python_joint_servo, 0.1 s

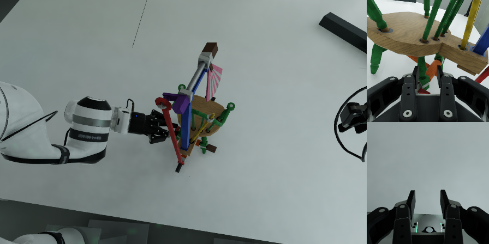R joints 29 -32 -21 -130 -12 101 11, 407 -383 310, 0 0 -100, 5 -100 0, 39. L joints -16 6 -6 -144 -101 122 136, 434 76 95, 12 -92 -36, -96 -21 21, 34. Camera 140 8 756, 45 5 -89, 14 -99 1
right.servo_j([0.502, -0.551, -0.370, -2.261, -0.201, 1.765, 0.192])
right.gripper.move(0.039)
left.servo_j([-0.277, 0.097, -0.103, -2.511, -1.765, 2.130, 2.371])
left.gripper.move(0.034)

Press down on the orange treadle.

left.servo_j([-0.296, 0.174, -0.118, -2.448, -1.796, 2.155, 2.398])
